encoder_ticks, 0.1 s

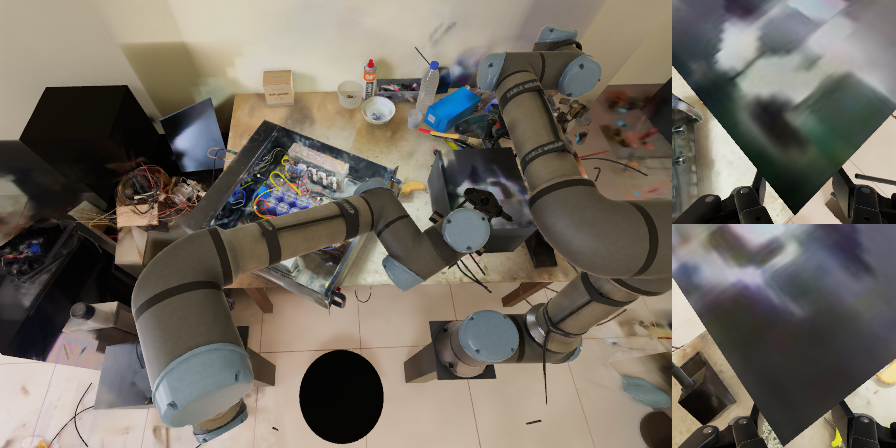R joints -91 -100 -83 -106 95 -145, 467 -465 294, -33 9 -94, 58 81 -12, 59. L joints -154 -105 -92 -48 104 -18, 239 -297 281, 40 -27 -88, -66 -74 -7, 59. Camera -143 5 1075, 47 0 -88, -2 -100 -1
1017,915,1099,840,3130,394,59,298,855,998,1507,3228,1839,59

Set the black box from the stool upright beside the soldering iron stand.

1001,902,1080,864,3127,377,36,295,827,1006,1540,3233,1833,36
